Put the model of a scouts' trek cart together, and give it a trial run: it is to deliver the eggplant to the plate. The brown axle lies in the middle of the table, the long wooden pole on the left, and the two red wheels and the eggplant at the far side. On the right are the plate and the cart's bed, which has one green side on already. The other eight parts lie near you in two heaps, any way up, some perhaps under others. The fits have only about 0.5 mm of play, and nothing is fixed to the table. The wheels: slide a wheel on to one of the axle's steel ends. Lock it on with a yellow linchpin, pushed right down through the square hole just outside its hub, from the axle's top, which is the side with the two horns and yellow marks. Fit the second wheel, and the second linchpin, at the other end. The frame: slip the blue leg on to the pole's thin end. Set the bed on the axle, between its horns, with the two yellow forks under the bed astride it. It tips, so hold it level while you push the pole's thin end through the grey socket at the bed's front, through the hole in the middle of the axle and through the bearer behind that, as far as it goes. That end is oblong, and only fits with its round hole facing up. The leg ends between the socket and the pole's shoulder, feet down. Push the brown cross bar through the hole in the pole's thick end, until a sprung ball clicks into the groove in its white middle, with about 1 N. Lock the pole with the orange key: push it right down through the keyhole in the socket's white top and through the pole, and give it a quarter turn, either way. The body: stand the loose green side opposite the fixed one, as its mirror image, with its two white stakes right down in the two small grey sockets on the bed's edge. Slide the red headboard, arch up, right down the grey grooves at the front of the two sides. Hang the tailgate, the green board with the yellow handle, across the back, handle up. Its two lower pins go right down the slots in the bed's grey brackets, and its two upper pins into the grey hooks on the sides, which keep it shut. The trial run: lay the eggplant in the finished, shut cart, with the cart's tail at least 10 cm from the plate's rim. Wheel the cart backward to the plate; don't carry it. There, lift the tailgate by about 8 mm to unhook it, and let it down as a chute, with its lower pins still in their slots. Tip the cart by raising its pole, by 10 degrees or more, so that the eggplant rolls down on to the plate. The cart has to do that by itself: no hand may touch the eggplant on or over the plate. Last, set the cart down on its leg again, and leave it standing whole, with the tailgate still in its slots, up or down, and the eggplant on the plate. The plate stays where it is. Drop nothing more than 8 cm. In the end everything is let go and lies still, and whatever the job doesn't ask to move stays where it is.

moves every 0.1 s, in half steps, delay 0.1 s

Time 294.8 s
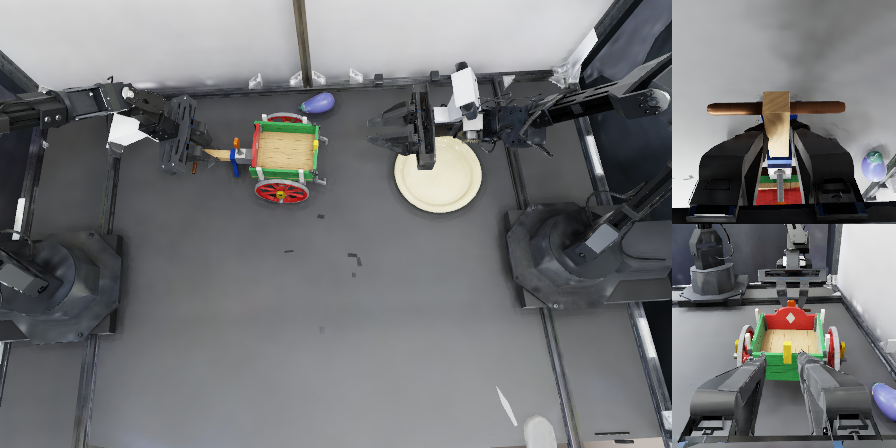C573 R516657342400508503504505600024 L442689344548587496506502600015

hold
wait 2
R494506510510508492530
R489516522521516483530
R485516527527520477517
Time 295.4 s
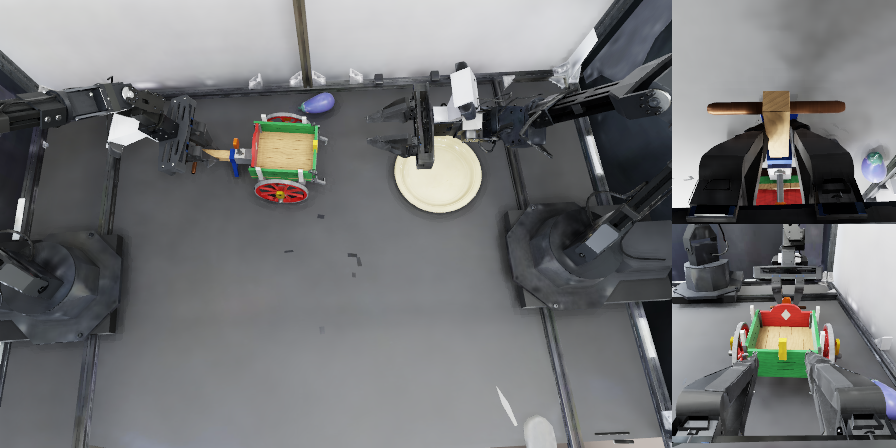C573 R516658344401511507507501600044 L442689344548588496505502600015

R481518525527518475500
R479516531527518473500
R479516533525518471500
R479518533523518469500
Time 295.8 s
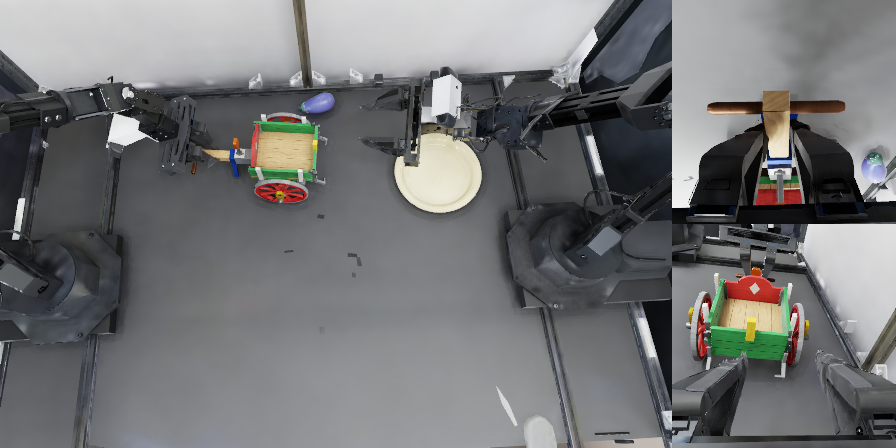C573 R512662349406526523518480596053 L442689344548588496505502600015

R479518533523518469500
R478524535521516467500
R477530533518516465500
R476530537514516463500
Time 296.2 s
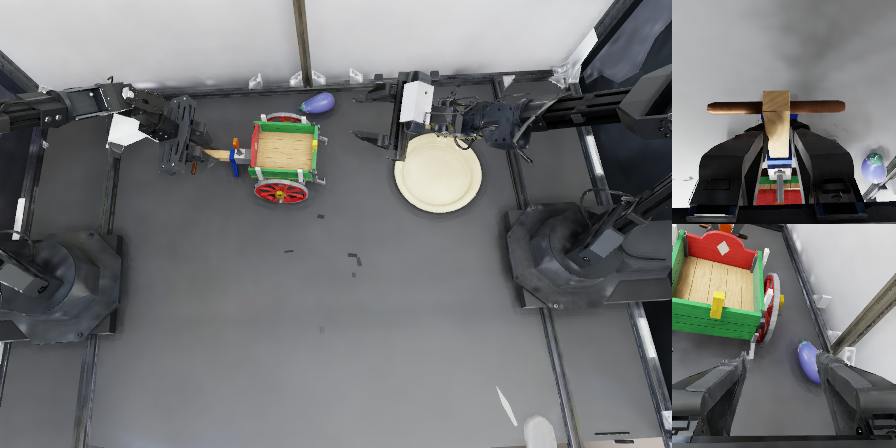C573 R508667355416540537521462590053 L442689344548588496505502600015

R476530537512514460500
R476528539508512460500
R476528539504512460500
R472528539500510458500
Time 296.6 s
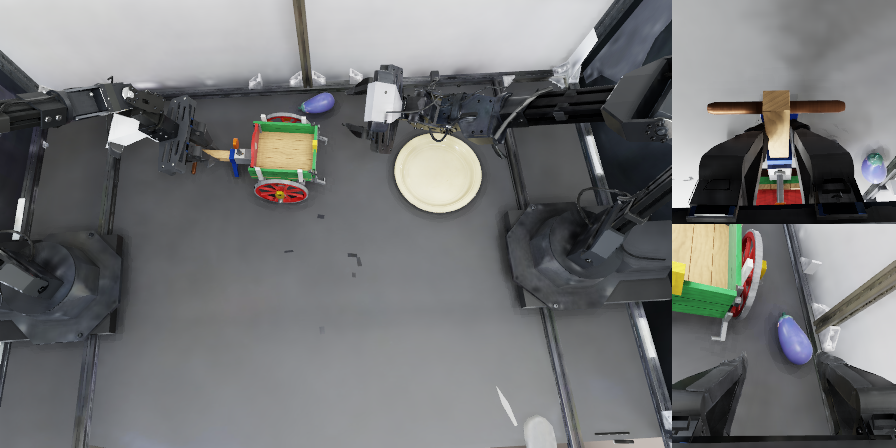C573 R503673362432557546517451585053 L442689344548588496505502600015

R472528539498510458500
R472526541492506460500
R472524541490504462500
R477516527487504475500
